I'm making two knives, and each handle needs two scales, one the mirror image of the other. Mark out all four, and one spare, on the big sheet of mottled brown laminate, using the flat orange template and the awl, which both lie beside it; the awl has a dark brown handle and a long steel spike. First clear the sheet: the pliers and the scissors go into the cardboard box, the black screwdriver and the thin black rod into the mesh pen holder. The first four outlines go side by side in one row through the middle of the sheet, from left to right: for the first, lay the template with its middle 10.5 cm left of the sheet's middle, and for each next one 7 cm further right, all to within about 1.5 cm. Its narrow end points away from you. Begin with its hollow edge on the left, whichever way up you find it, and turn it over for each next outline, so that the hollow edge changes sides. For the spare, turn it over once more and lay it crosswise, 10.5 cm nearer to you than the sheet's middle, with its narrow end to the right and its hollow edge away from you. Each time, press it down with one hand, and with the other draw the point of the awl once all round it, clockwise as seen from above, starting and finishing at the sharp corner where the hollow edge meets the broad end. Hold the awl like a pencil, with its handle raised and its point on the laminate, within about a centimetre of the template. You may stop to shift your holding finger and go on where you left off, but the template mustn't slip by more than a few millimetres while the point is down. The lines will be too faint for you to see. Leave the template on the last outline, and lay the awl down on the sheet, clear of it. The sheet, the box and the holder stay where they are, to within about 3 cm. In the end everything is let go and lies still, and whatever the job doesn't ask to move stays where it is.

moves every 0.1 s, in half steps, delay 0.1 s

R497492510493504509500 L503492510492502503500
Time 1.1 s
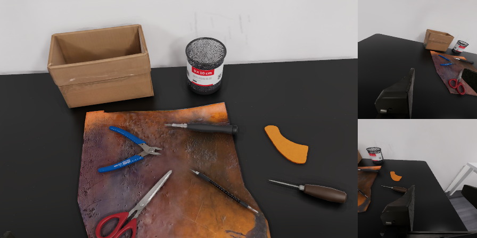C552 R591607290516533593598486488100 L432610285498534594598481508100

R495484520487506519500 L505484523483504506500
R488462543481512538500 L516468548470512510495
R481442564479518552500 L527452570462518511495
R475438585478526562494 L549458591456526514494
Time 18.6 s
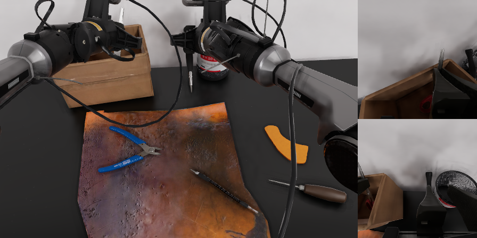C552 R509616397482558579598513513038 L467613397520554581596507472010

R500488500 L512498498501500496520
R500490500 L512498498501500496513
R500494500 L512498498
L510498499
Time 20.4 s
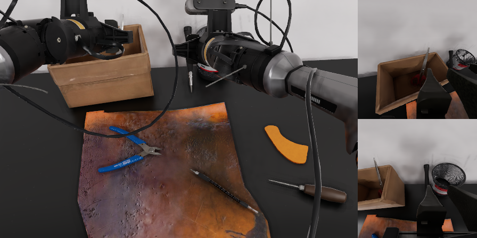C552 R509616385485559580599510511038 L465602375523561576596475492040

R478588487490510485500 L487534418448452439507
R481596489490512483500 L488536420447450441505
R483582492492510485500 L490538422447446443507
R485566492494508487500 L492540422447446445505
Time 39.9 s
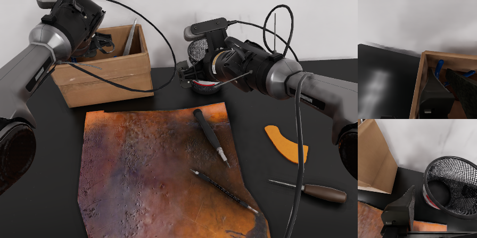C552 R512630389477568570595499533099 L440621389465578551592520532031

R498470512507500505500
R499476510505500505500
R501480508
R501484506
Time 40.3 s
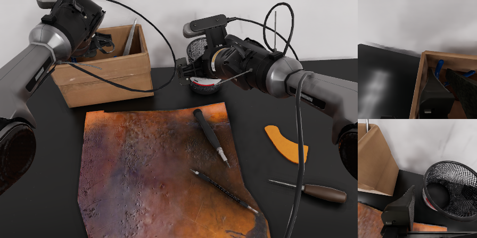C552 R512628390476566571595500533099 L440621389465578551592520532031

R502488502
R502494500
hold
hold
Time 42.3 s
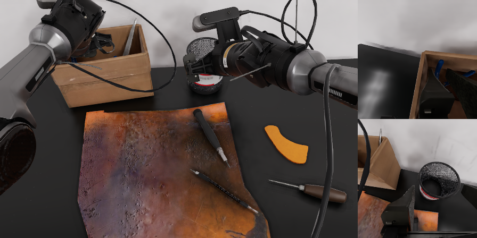C552 R517617382476566571595500532099 L440621389465578551592520532031

R488502420458500478500
R465548417443494476500
R448576423440488478486
R447596426440484480486
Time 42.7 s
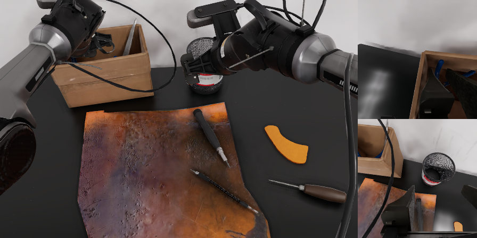C552 R513618371483583554594498534093 L440621389465578551592520532031

R463592443454488484482
R479576459465490487489
R491546477481494493495
R496524487488496496500
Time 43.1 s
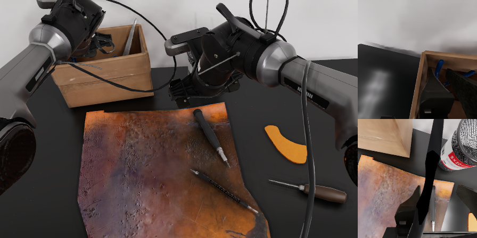C552 R508630364486593535592499539076 L440621389465578551592520532031

R497510492494498497500
R497506494
R499508494
R499508494
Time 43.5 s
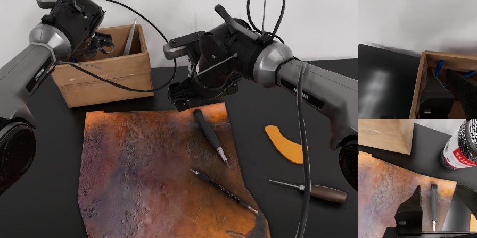C552 R508630363486593534592499539076 L440621389465578551592520532031

R499508494
R499506496
hold
hold
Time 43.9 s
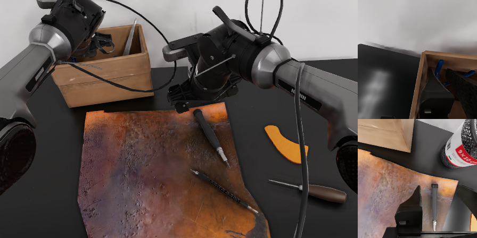C552 R508632363487594532592499540076 L440621389465578551592520532031

hold
hold
R503520494500500500476
R505540491500500500476
R506552489500500502476
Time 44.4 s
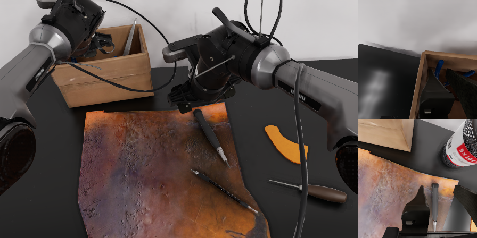C552 R509634361488594531592499540053 L440621389465578551592520532031

R505548493502500502488
R502544500504502503494
R499542504
R497532504
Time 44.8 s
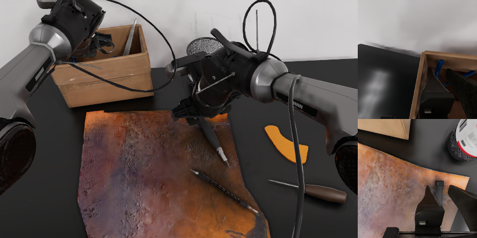C552 R509642360487594531591499541041 L440621389465578551592520532031

R499524504
R502510500
R504504499
R504504499500500498460
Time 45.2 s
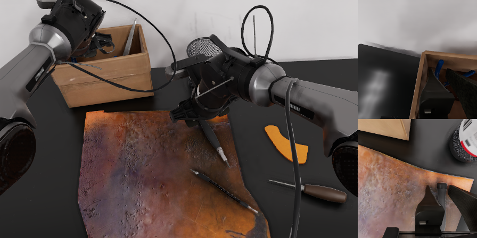C552 R509642361486594533592500540041 L440621389465578551592520532031

R504506497500500498460
R504506497498500498475
R504506499498500500483
R504506499500500500483
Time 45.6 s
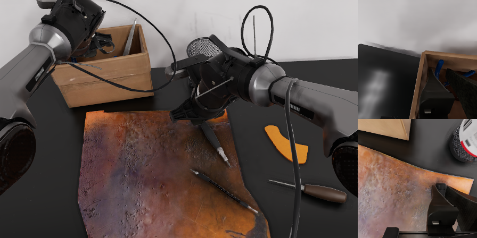C552 R509642361486594533591500540019 L440621389465578551592520532031

R504506497500502500483
R504506499
R504504499
R504504499
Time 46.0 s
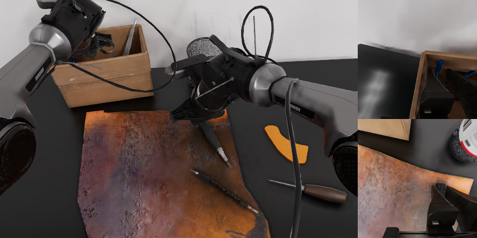C552 R509642361486593533591500540019 L440621389465578551592520532031

R504504499
R504504499
R504504499
R504504499
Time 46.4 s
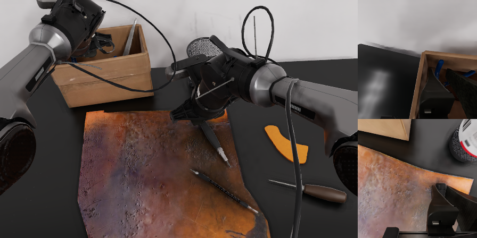C552 R509642361486593533592500540019 L440621389465578551592520532031

R504504499
R502504498
R504504499
R502504498
R502504498
R502504498
R502504498
R502504498
R502504498
R502504498
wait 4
R502482498
R503462496
R501416494507496505490
R497370494519494513490
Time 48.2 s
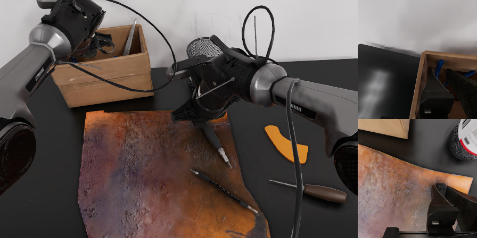C552 R511642359488595530592499540019 L440621389465578551592520532031

R484322518541492526490
R470294544560490538490
R464290572573490544490
R464296586581490547490
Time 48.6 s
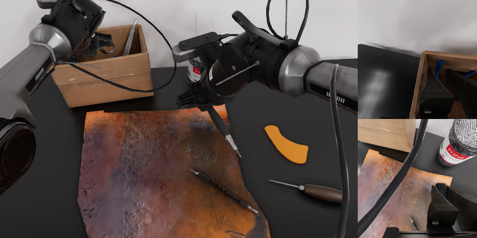C552 R510620361476585547590501543019 L440621389465578551592520532031

R471304595583492545490
R477306600585494541490
R484310607588498540490
R492310610590502538490
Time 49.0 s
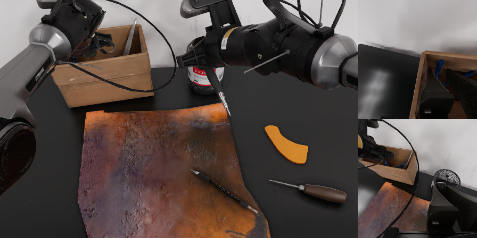C552 R508599376461555574589501546019 L440621389465578551592520532031

R495336614584504533490
R501364617579508529490
R499404597560508522490
R498428574546506518490
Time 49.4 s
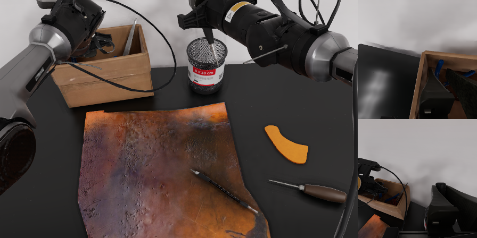C552 R508587395458521588590496544019 L440621389465578551592520532031

R496436542531504512490
R495432520523502511490
R497426506519500509490
R498422502519500511490
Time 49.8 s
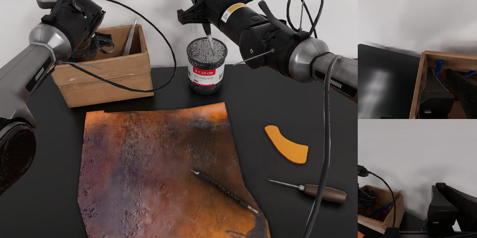C552 R508589399459516590591495542019 L440621389465578551592520532031

R498424502519500511490
R498424502519500509490
R498434502515500508490
R498452500511500506490
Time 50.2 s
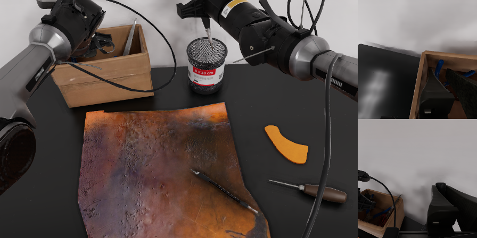C552 R507583400459510590591495542019 L440621389465578551592520532031

R498472498506500503490
R500488498
hold
hold
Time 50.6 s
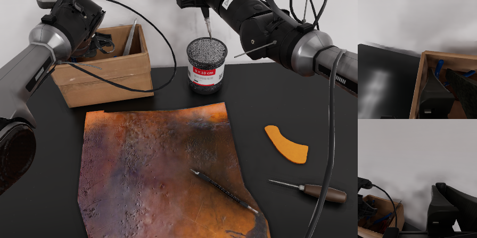C552 R507579400458507591591495542019 L440621389465578551592520532031

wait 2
R498528498
R498552498
R499584496
R497610496
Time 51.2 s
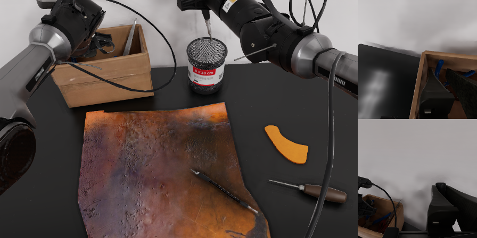C552 R508582400459505591591496541019 L440621389465578551592520532031

R495628495
R491632493
R491612491
R491592491
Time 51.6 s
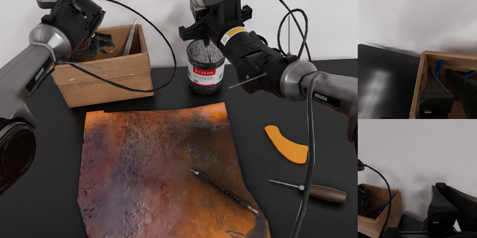C552 R508600399460506591591496541019 L440621389465578551592520532031

R493572493
R493562493
R493546493
R493534493
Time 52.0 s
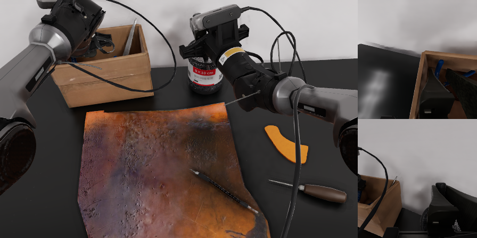C552 R508607399460506591591496541019 L440621389465578551592520532031

R493526495498498498523
R493522495498498498523
R493520495498498498518
R497518496
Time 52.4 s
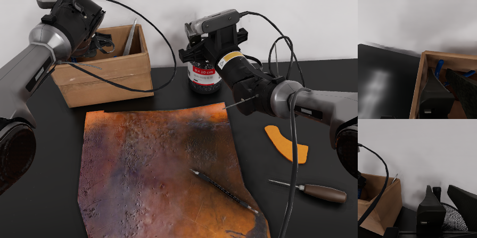C552 R508609398459506591591495541040 L440621389465578551592520532031

R498512498
R500506500
hold
hold
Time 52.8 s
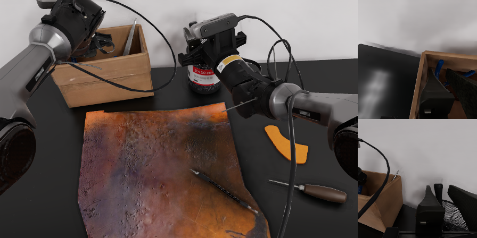C552 R507610398459506591591495542040 L440621389465578551592520532031

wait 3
R509494481
R517486462
R523478434491498495500
R523464416483498490500
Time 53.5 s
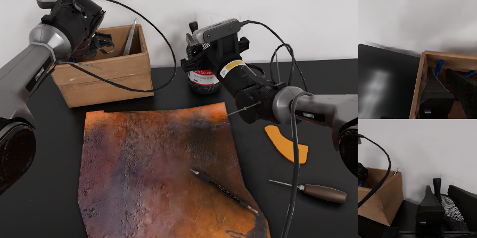C552 R510612393459511591591495542040 L440621389465578551592520532031

R500484407468492480508
R480516405454488470508
R471548399444484462509
R468564393439480458506
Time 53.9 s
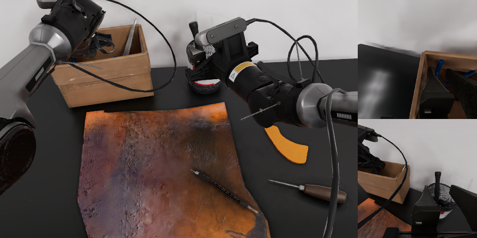C552 R509611378457534584587493548050 L440621389465578551592520532031

R475566386439480458508
R481562381441480456506
R490554374443478456508
R499548373445478456506
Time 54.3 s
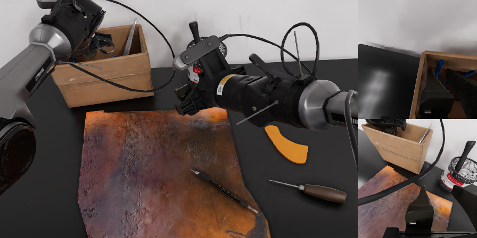C552 R504622359460569561579491561061 L440621389465578551592520532031

R505538370447476457508
R508530366447476459506
R515524373449476459507
R520520380451476461505
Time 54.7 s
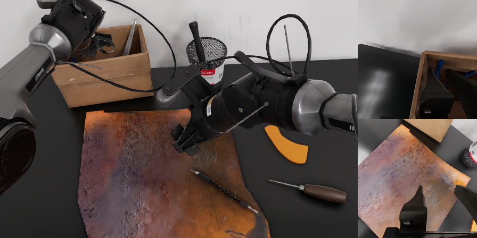C552 R505630336475592529566494575072 L440621389465578551592520532031

R518518410460482468505
R515520433469486476500
R509514463480492485500
R505512478487496492500
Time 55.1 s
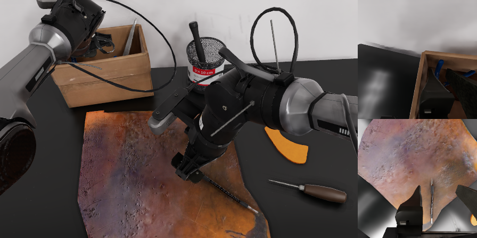C552 R507632327485598514561497579075 L440621389465578551592520532031

R502504488492498497500
R501502492
R501500494
R501500494
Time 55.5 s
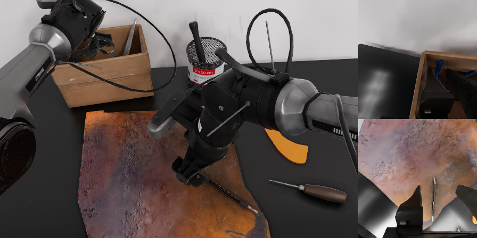C552 R507632326486598513560498580075 L440621389465578551592520532031

R501500494
R503502496
hold
hold
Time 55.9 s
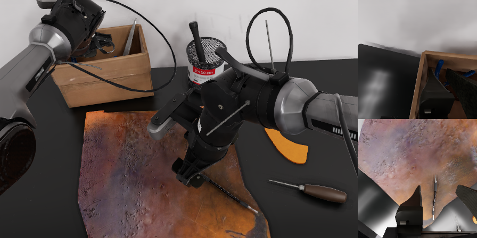C552 R507632325486598511560499580075 L440621389465578551592520532031

hold
R506520501500500500472
R510542501500500500472
R512554502500502500471
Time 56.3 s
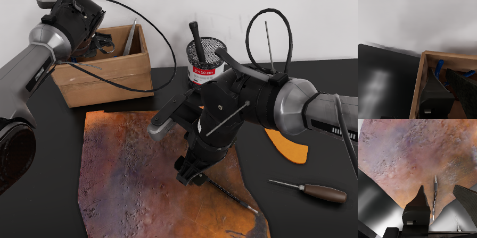C552 R508634325486599511559500580049 L440621389465578551592520532031

R510554503502502500485
R505548505504502501493
R501546506
R499534506
